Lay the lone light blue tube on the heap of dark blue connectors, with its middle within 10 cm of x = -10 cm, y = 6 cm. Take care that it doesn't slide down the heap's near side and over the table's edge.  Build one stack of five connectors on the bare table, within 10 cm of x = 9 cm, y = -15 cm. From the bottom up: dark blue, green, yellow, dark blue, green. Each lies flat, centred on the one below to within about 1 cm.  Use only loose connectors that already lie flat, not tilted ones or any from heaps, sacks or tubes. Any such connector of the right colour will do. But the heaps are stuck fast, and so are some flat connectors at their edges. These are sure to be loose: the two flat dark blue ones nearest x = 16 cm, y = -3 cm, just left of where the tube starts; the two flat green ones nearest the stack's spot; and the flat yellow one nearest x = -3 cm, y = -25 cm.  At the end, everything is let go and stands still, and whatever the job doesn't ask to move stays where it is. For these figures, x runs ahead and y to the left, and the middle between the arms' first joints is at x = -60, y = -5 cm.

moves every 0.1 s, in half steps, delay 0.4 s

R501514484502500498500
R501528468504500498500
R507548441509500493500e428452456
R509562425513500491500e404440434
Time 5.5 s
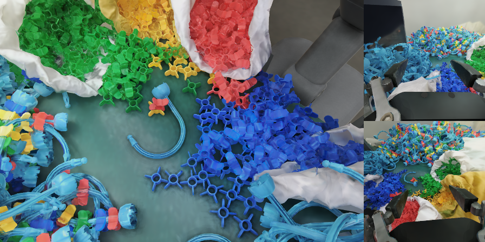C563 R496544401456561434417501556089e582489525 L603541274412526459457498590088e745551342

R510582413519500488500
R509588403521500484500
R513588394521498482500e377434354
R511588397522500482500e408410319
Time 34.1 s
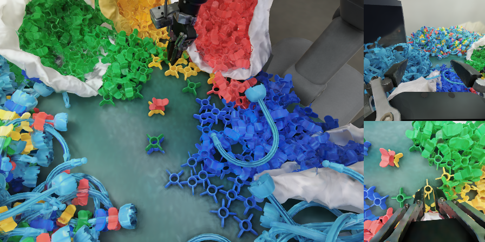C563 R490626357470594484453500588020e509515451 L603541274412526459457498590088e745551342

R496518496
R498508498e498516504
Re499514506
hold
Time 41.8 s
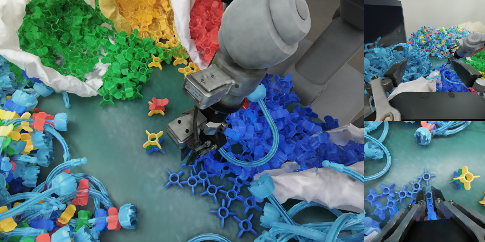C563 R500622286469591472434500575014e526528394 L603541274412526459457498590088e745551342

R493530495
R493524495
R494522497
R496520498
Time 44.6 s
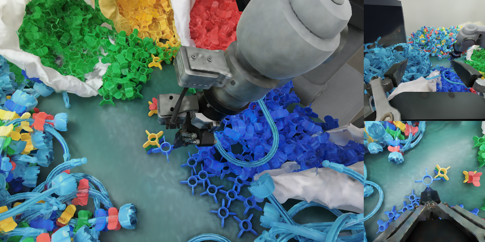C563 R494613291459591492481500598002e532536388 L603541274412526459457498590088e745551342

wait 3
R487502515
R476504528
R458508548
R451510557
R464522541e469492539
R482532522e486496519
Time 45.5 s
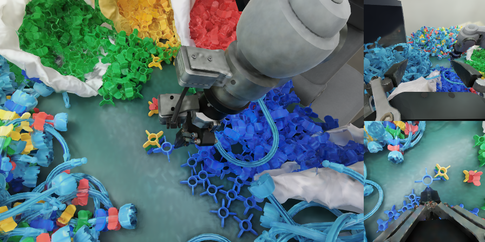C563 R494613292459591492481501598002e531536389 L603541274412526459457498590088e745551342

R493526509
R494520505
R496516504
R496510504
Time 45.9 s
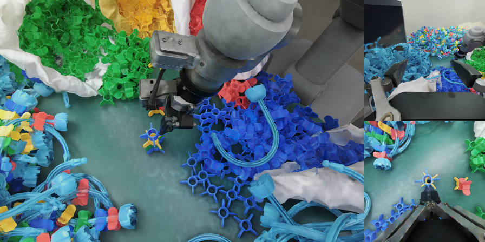C563 R487617301460591492482501598002e525537397 L603541274412526459457498590088e745551342

R498504502
hold
hold
hold
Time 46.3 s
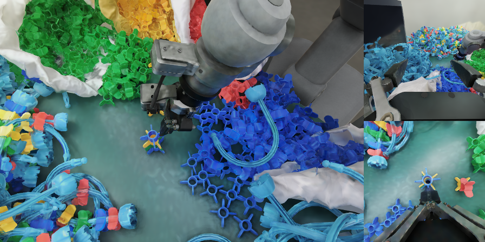C563 R486620301459591492481501598002e525537397 L603541274412526459457498590088e745551342

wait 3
R498500500498500500519
R498500500498500500519
R502484502500500500516
R508470501500500500505
R517456513
R522450526498498498500
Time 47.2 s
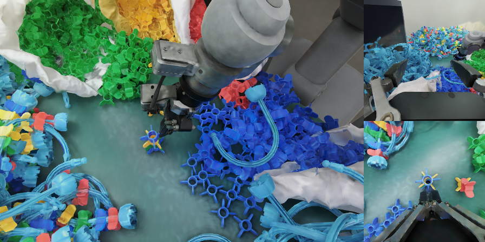C563 R486620301459591491481501598010e525537397 L603541274412526459457498590088e745551342

R537466557499492494500
R550482584501488492500
R557496601503484490500e451468603
R561498601501482490500e459462604
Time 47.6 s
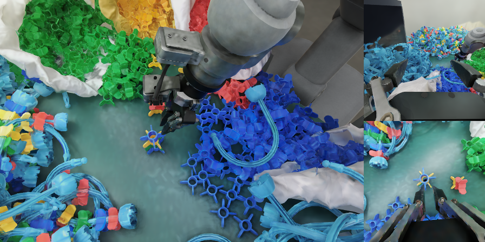C563 R488615304459591492482500598020e522535401 L603541274412526459457498590088e745551342

R551506604503482492500
R555520604503482490500
R550532588503484490500
R545540576503488492500e490494565
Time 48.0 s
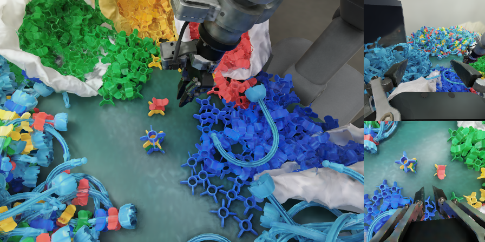C563 R497613318465593491475500597020e515531415 L603541274412526459457498590088e745551342

R533534555501492494500e494492545
R522522542502494496500
R510508519
R505502506
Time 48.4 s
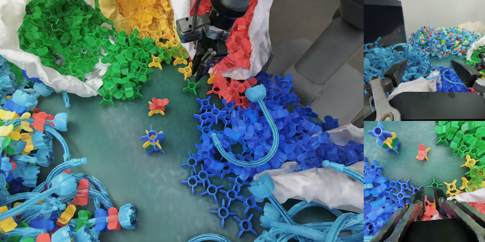C563 R508617339473596489463501593020e509529434 L603541274412526459457498590088e745551342

hold
hold
R500518500
R494536499
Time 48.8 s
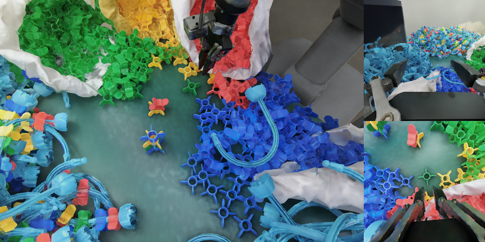C563 R512621346476596489460501592020e508529440 L603541274412526459457498590088e745551342

R492550501
R492552497
R494546499
R496538498e501502486
R496526498e501496488
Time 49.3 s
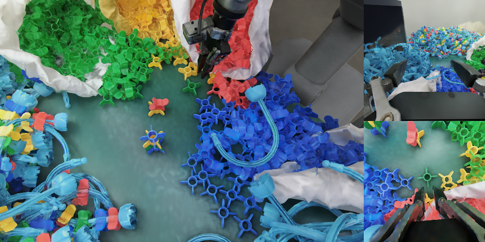C563 R511624345476596488460501592020e509530440 L603541274412526459457498590088e745551342

R496516500
R496504498
hold
hold
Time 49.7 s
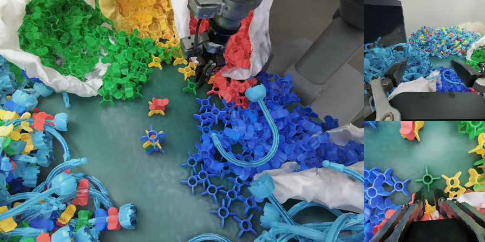C563 R510633345476596488460501591020e509533438 L603541274412526459457498590088e745551342

hold
R500500498500502500480
R500500498500502500480
R502500500500500500488
R502498502
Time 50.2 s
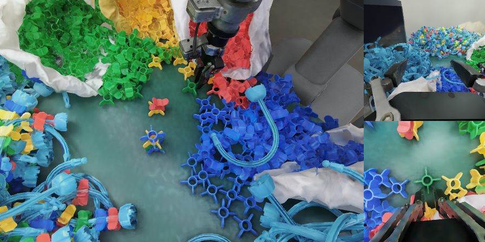C563 R509635345476596489460501592020e509533437 L603541274412526459457498590088e745551342

R500480500
R498460500
R493428489
R490408481
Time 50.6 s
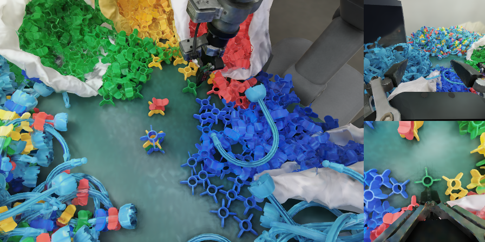C563 R509635344476596489460501592002e509533437 L603541274412526459457498590088e745551342

R471414444
R454432412
R444448394
R442456393
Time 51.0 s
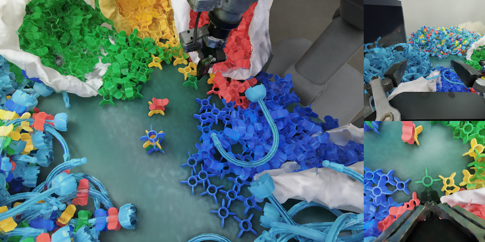C563 R509627345476597490460500592002e509529436 L603541274412526459457498590088e745551342

R447464404
R454468416
R466474437e521518446
R476480452e517524460
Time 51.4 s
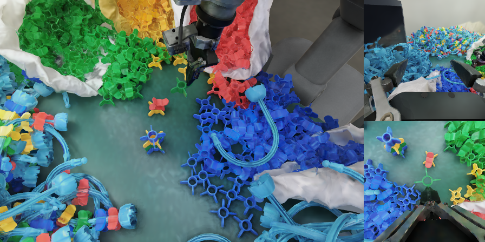C563 R501615329476597489459500591002e511525426 L603541274412526459457498590088e745551342

R494494474
R499498492
hold
hold
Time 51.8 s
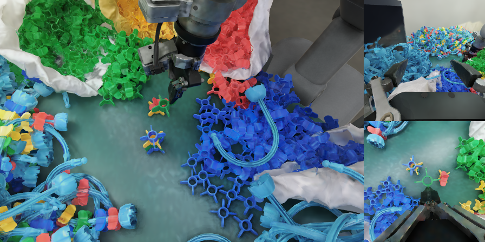C563 R492609314475596489460500592002e515525413 L603541274412526459457498590088e745551342

R491500485
R483502469
R476504454
R471508446
R479518464e526530458
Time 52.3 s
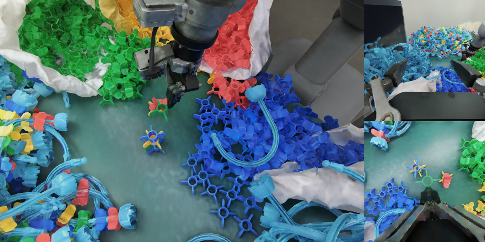C563 R492609312476596489460500592002e517527410 L603541274412526459457498590088e745551342

R488530483e514534479
R501532494
R502522498
R500512500
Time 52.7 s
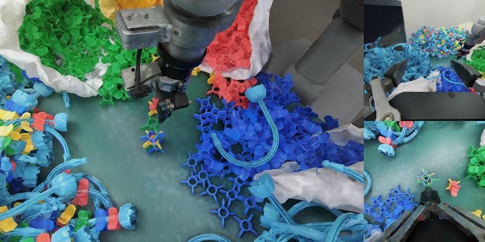C563 R487610303475596489460500591002e521529402 L603541274412526459457498590088e745551342

R500508500
R500504500
hold
hold
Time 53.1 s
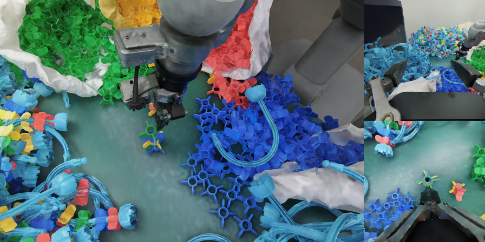C563 R486615302476596489460501592002e523533399 L603541274412526459457498590088e745551342

hold
R500500500500500502519
R500500500500500502519
R502484500500500500515
R502468502500500500505
R515442509
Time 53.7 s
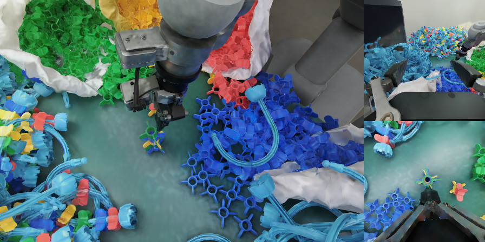C563 R486615302476596489460501592002e523533399 L603541274412526459457498590088e745551342

R526422518
R547422534
R565428549
R558448543
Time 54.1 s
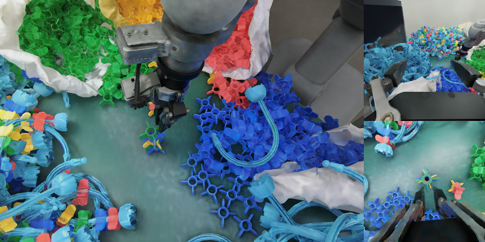C563 R487612303475596490460500592020e522532401 L603541274412526459457498590088e745551342

R543460530
R521480514
R508490503
R502496500
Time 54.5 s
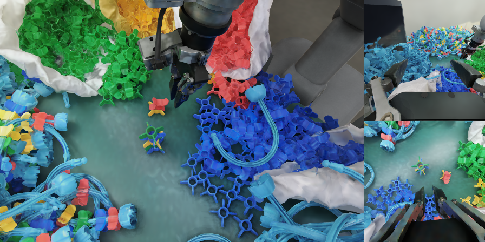C563 R496599311475596490461500592020e517526409 L603541274412526459457498590088e745551342

R500496500
R500496500
R500496500
R500496500
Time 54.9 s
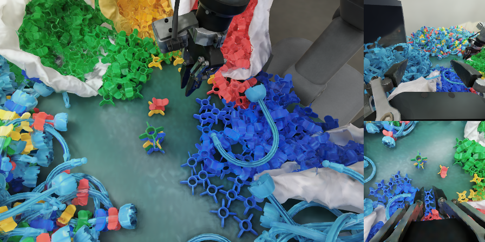C563 R501596314475596489460500592020e515524413 L603541274412526459457498590088e745551342

hold
hold
hold
hold
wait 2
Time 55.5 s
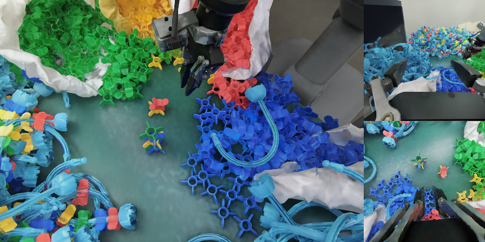C563 R501595314475596489460500592020e515524413 L603541274412526459457498590088e745551342

hold
hold
hold
hold
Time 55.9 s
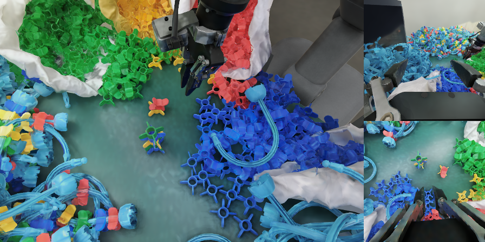C563 R501595314475596489460500592020e515524413 L603541274412526459457498590088e745551342

hold
hold
hold
hold
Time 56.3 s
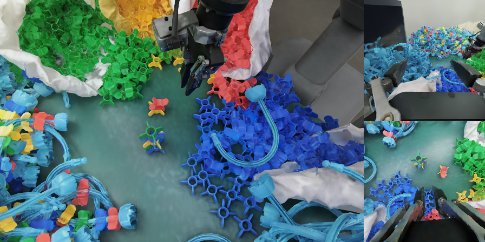C563 R501595314475596489460500592020e515524413 L603541274412526459457498590088e745551342

done
